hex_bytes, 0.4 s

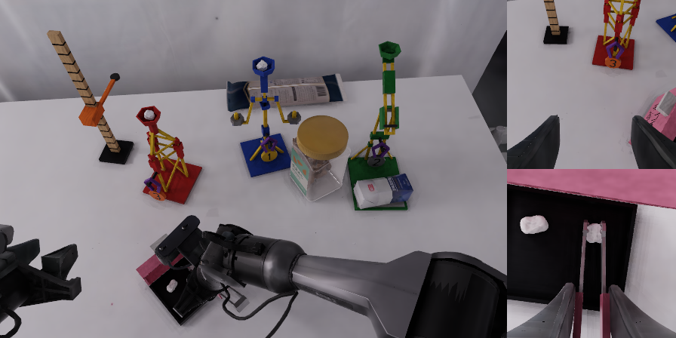R -104 668 240, -24 95 20, 65 0 76, 23. L -297 494 219, 12 61 78, 99 0 -15, 47. Camera 707, -3 82 58, 100 4 0

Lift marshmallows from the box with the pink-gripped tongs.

795803655800800800CD58008008008008008008B6
